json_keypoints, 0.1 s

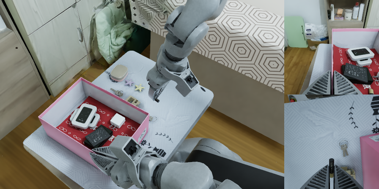R 493 -33 84, 25 -3 -97, 13 99 0, 8. L 497 249 101, 85 6 -52, 7 -100 0, 4. Camera 191 442 787, 37 -50 -78, -80 -60 0
{"right": {"points": [462.3, -29.1, 200.4, 491.1, -47.2, 84.5, 494.6, -19.1, 84.4]}, "left": {"points": [394.8, 241.6, 163.6, 497.6, 237.0, 100.7, 495.8, 260.8, 100.7]}}

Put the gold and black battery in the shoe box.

{"right": {"points": [464.6, 1.4, 243.0, 495.2, -11.2, 127.2, 497.1, 8.7, 127.3]}, "left": {"points": [394.9, 241.6, 163.5, 497.6, 239.0, 100.7, 496.1, 258.9, 100.7]}}
